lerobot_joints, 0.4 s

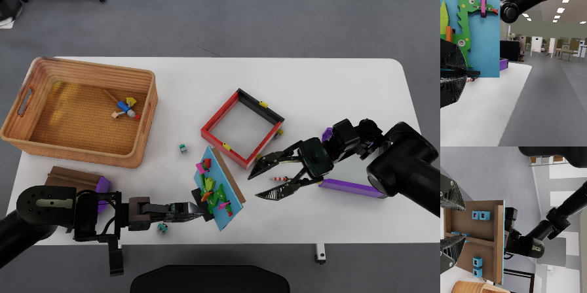R joints -63 -55 95 -81 -60 -33 74, 336 -91 205, -39 90 -21, 91 40 3, 35. L joints -17 56 -50 -99 -56 -44 12, 296 32 108, 12 -96 -25, -15 23 -96, 6. Camera 146 -6 872, 39 -1 -92, 2 -100 2
{"right_j1.pos": -63.3, "right_j2.pos": -54.7, "right_j3.pos": 95.5, "right_j4.pos": -81.0, "right_j5.pos": -60.3, "right_j6.pos": -33.4, "right_j7.pos": 73.9, "right_grip.pos": 37, "left_j1.pos": -17.1, "left_j2.pos": 55.9, "left_j3.pos": -49.7, "left_j4.pos": -99.1, "left_j5.pos": -56.3, "left_j6.pos": -43.7, "left_j7.pos": 11.9, "left_grip.pos": 6}

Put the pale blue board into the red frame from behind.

{"right_j1.pos": -63.2, "right_j2.pos": -54.5, "right_j3.pos": 95.5, "right_j4.pos": -80.7, "right_j5.pos": -60.2, "right_j6.pos": -33.4, "right_j7.pos": 74.0, "right_grip.pos": 38, "left_j1.pos": -17.9, "left_j2.pos": 52.0, "left_j3.pos": -50.5, "left_j4.pos": -97.3, "left_j5.pos": -63.1, "left_j6.pos": -44.1, "left_j7.pos": 18.3, "left_grip.pos": 0}
